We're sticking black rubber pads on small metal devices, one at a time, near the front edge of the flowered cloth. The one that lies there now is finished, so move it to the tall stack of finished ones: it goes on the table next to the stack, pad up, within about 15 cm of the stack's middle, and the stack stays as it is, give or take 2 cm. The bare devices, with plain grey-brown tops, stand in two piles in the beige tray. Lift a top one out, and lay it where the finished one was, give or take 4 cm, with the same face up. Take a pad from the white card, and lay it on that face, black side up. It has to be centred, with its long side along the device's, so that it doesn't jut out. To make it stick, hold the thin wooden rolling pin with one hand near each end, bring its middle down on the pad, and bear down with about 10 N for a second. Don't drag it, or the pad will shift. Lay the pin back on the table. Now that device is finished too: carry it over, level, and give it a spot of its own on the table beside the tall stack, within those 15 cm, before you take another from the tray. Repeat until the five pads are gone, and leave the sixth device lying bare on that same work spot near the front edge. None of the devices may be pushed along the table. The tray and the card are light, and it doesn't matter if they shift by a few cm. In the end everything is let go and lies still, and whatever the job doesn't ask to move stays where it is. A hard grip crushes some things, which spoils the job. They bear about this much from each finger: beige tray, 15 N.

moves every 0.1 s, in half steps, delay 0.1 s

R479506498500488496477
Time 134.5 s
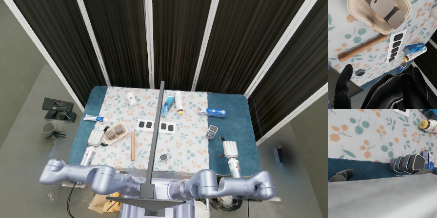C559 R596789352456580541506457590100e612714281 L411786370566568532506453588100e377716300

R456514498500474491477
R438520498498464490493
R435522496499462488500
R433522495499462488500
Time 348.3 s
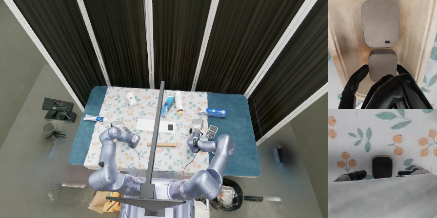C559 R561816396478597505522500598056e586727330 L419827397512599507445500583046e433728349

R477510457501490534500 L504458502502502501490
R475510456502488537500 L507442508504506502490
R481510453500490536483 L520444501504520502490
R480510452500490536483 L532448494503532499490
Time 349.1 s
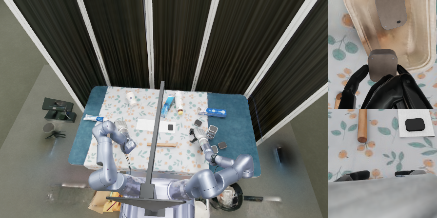C559 R554819379431572503509505599045e604731302 L427814391514599502472502596046e428716352

R500510464500492518500 L540494487504540500490
R504510484 L539496484504542502490
L542498483502542501490
R497502496 L542498483503540499490
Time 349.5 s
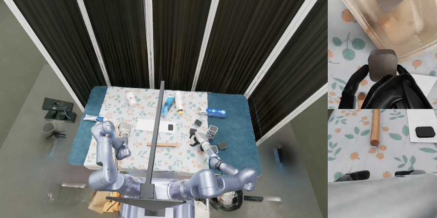C559 R553820373423564500504505600045e606736290 L435814386514599499500501600046e427716351

R497502496 L541498485503540499490e487504496
R497502496 L542500483503542499490e487502496
L543498481501540498490
L541498480501540498490
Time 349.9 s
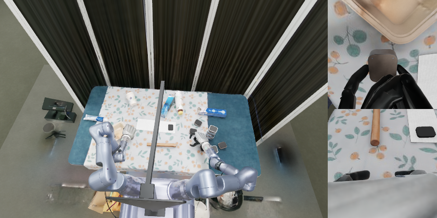C559 R553820373423564500504505600045e606736290 L443815382513599495529501596046e425717351

L543498481503542499490
L545498482503542499490
L545500482503542499490
L545498482503542499490
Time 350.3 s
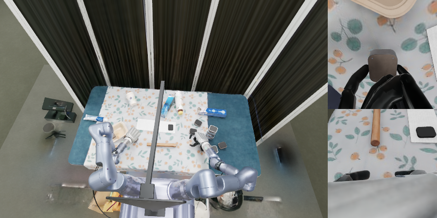C559 R553820373423564500504505600045e606737290 L451816377511599491554501584046e425717351

L546498480501542498490
L546498480501542498490
L545498482503542499490
L546498480503542499490
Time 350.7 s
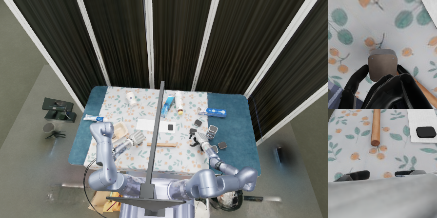C559 R553820373423564500504505600045e606737290 L459816372509599488576501565046e427716351

L547498479503542499490
L547500479503542499490
L545500478501542498490
L545500478500542500490
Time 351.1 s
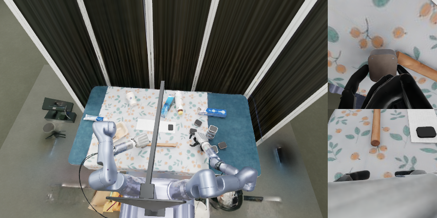C559 R553820373423564500504505600045e606737290 L468817368506599487591500542046e431715352

L545500478502544501490
L546498476503544499490e519494503
L544500475501542498490e519496503
L545500478501542498490
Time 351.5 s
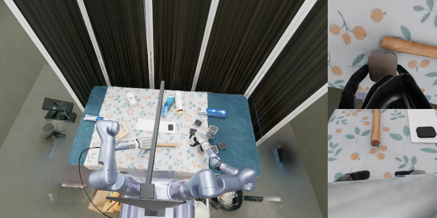C559 R553820373423564500504505600045e606737290 L476818363501599485599501514046e435714353

L545500478503544499490
L544500475501544498490
L544500475501542498490
L544500475503542499490
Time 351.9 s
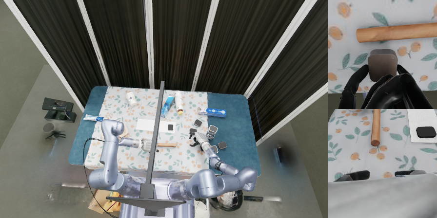C559 R553820373423564500504505600044e606737290 L484819358498599485599500485046e442715353

L545500473501544498490
L545502473501544498490
L543506472503544499490
L539510472500540500490
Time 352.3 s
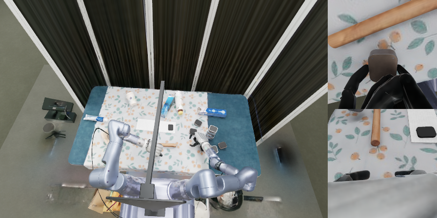C559 R553820373423564500504505600044e606737290 L492820354494599487591500458046e449718352

L525506481500526500490
L517510488501518498490
L514514489500516500490
L513516488500516500490
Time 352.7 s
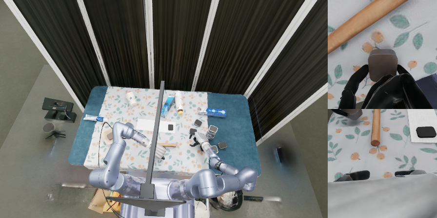C559 R553820373423564500504505600044e606737290 L497822351492599488583500444046e453723350

L509512491500514500490
L505508494501508498490
L501508494
L500510496
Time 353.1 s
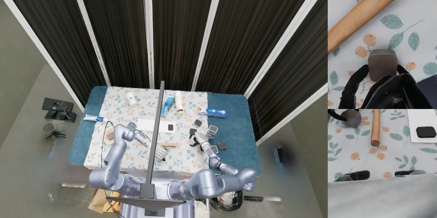C559 R553820373423564500504505600044e606737290 L499825350492599489579500438046e454727348

L499512497
L499512497
L499508497
L499502497499502502522
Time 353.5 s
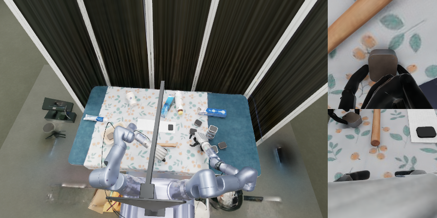C559 R553820373423564500504505600044e606737290 L499827349492599489579499438046e453730348

L499498497499502502522
L499498497500504500511
hold
hold
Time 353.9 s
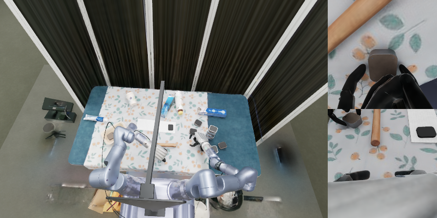C559 R553820373423564500504505600044e606737290 L499827349492599489578500438056e453730347

hold
hold
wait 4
L500490500
L500478500
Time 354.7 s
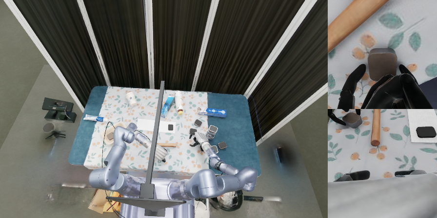C559 R553820373423564500504505600044e606737290 L499827349491599488578499437056e453729348

L503462508500494500511
L507452513498490499511
L512456526496478496507
L513464536492468494500
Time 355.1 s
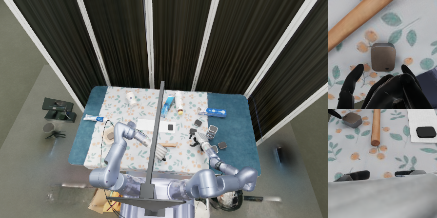C559 R553820373423564500504505600044e606737290 L499820350492599486581498442064e454722350

L512478539491462496500
L512486539491462496500
L511494537489462495500
L510498538489462495500
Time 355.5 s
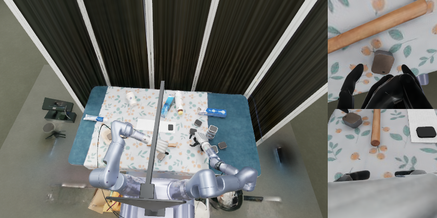C559 R553820373423564500504505600044e606737290 L502815357500598478593492464065e451719351

L510502538489462495500
L512502539491462496500
L511502537491462496500
L511502537489462495500
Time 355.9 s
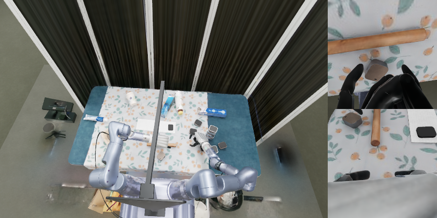C559 R553820373423564500504505600044e606737290 L504816364510596473599487490065e448719351

L508504538489462495500
L508504538489464495500
L509504536488464496500
L511506537488462496500
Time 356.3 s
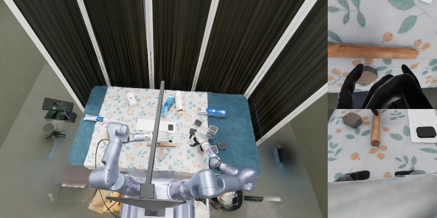C559 R553820373423564500504505600044e606737290 L506816372521593469597484517065e446720352

L511506537489462495500
L510504534489462495500e487506500
L510506534488462496500e489506499
L509504536487462496500
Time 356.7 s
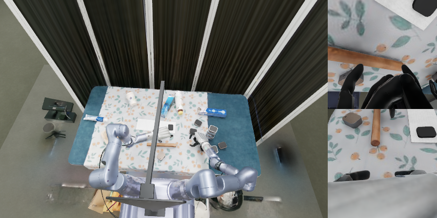C559 R553820373423564500504505600044e606737290 L508817379532590470589483543065e445722351

L510504534487462494500
L511506532489462495500
L511506532489462495500
L512504533487464494500
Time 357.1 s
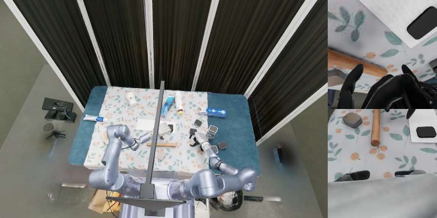C559 R553820373423564500504505600044e606737290 L510818386543586474573484566065e446723351

L513504531487464494500
L512504533488464496500
L513504531488464496500
L512504533489464495500
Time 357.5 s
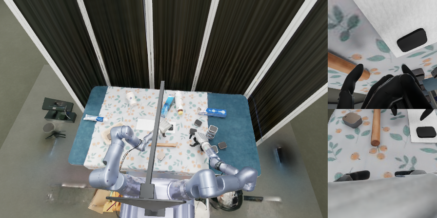C559 R553820373423564500504505600044e606737290 L512819393552583479553488584065e450725350

L512504533487462494500
L513504531487462494500
L513504527489466495500
L512504521491472496500
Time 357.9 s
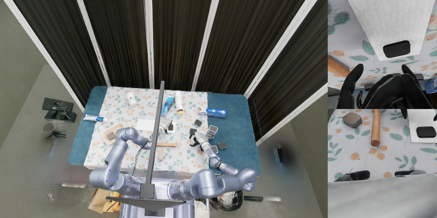C559 R553820373423564500504505600044e606737290 L514820401559580488529493595065e457726348

L509504518491478496500
L506502510495488497500
L505502507496490498500
L507502508496488498500
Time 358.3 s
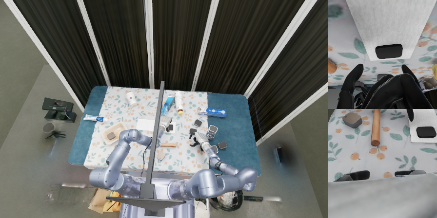C559 R553820373423564500504505600044e606737290 L515820404562578493516497599065e461727346

L506502510495486497500
L506502510495486497500
L508502511496486496500
L506502505497492496500
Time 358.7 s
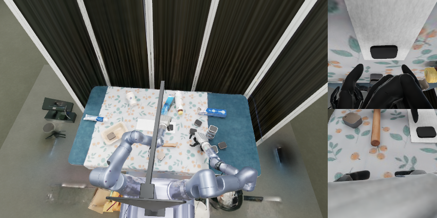C559 R553820373423564500504505600044e606737290 L516821407563577497506499600065e464729345

L504502500
hold
hold
hold
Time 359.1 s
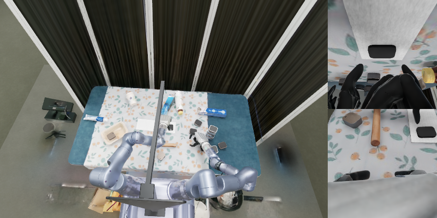C559 R553820373423564500504505600044e606737290 L517821407564577498504500600065e465730344

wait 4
L500512500
L500522500
L499518497
L496516498
L496518503
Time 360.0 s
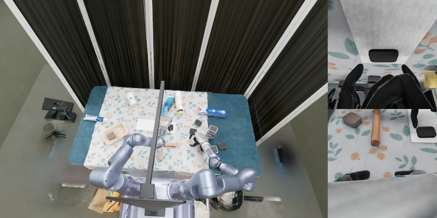C559 R553820373423564500504505600044e606737290 L517824407564577498504500600065e466732342

L496520498
L496512498
L497510501
L496514503
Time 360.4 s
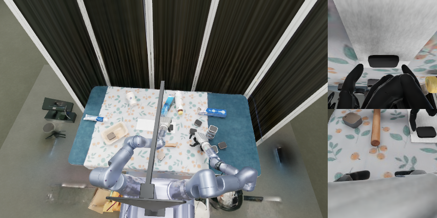C559 R553820373423564500504505600044e606737290 L517827407564576498504500600065e466735340

L498516499
L498516499
L497510501
L496508496497498501494
